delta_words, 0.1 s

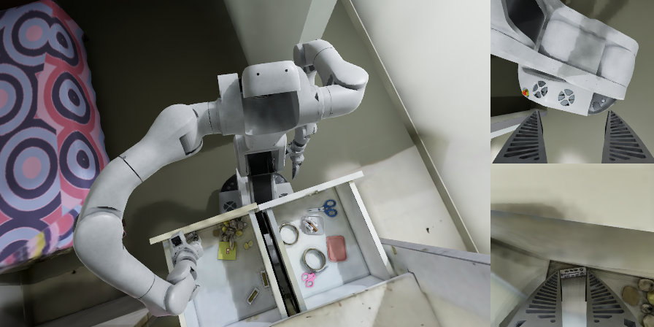R -235 1041 -87, -17 95 28, 89 2 46, 45. L 249 1323 273, -9 92 -39, -43 31 84, 119. Base. Camera 1055, 0 97 23, 100 0 0

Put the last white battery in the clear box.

R right 4 up 8 near 3 cw 1 close 45 L right 0 tipaway 0 B500500500
